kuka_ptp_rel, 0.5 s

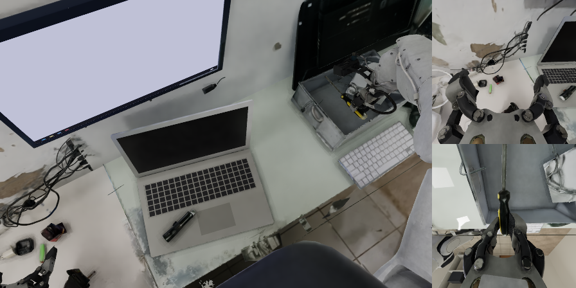R joints 54 -56 -120 -63 65 -37 46, 409 -617 139, 14 -1 -99, 0 -100 1, 19. L joints 83 -84 -122 -127 50 -32 -62, 460 340 229, 93 -27 -24, -27 -96 1, 120. Camera 189 12 914, 38 -22 -90, -50 -86 0

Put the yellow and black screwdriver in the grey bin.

R: PTP_REL {A1 -8.83, A2 2.86, A3 5.09, A4 3.69, A5 -1.92, A6 2.09, A7 -4.17}
R: GRIP(0.0)
